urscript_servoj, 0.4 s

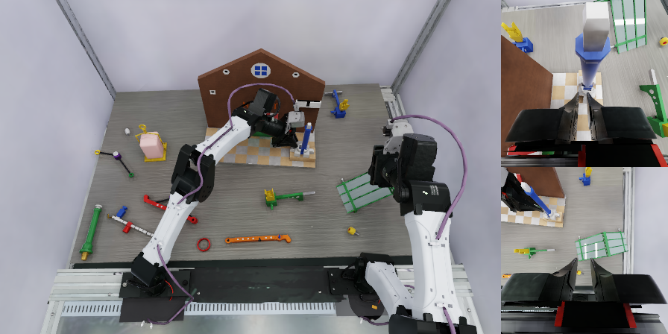R joints -6 49 60 -51 -4 -5, 244 -320 235, 76 -1 -65, 0 -100 1, 26. L joints -35 149 133 -32 50 41, 442 -136 79, -8 -88 -47, -100 10 -1, 14. Camera -162 7 966, 50 1 -87, -1 -100 -2
servoj([-0.1095, 0.8601, 1.0471, -0.8837, -0.0765, -0.0787]) # right
rq_move(178) # right
servoj([-0.6106, 2.5961, 2.3235, -0.5590, 0.8757, 0.7234]) # left
rq_move(215) # left

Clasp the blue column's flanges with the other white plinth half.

servoj([-0.6097, 2.5854, 2.3050, -0.5491, 0.8742, 0.7275]) # left
rq_move(178) # left
